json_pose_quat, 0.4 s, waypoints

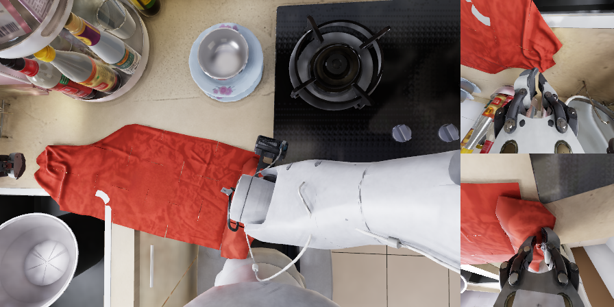R 220 4 14, -1 0 -100, -25 -97 1, 8. L 279 604 98, 0 -21 -98, 0 98 -21, 0. Camera 298 7 700, 2 12 -99, 1 -99 -12
{"right": {"position": [0.220, 0.004, 0.014], "rotation": [0.002, 0.992, -0.126, -0.004], "gripper": 0.008}, "left": {"position": [0.279, 0.604, 0.098], "rotation": [0.001, 0.002, -0.994, 0.107], "gripper": 0.000}}

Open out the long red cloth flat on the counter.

{"right": {"rotation": [0.003, 0.992, -0.125, -0.004], "gripper": 0.000}, "left": {"position": [0.278, 0.617, 0.064], "rotation": [-0.001, -0.016, -0.999, 0.039], "gripper": 0.040}}
